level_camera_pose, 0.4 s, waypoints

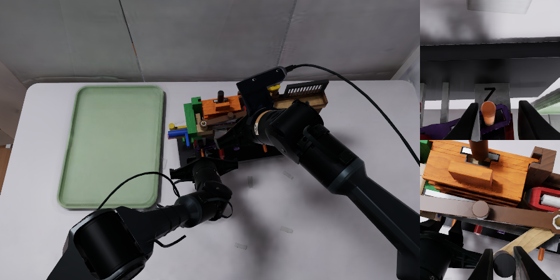R 72 608 305, -20 87 46, 91 0 40, 13. L -24 812 317, -13 70 70, -99 -2 -17, 27. Camera 864, 0 91 41, 100 0 0
R518652326480587546591500540013 L494703329487570570401498483027

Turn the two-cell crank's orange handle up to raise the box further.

R518652326480587546591500540000 L495704329488571570401499484027
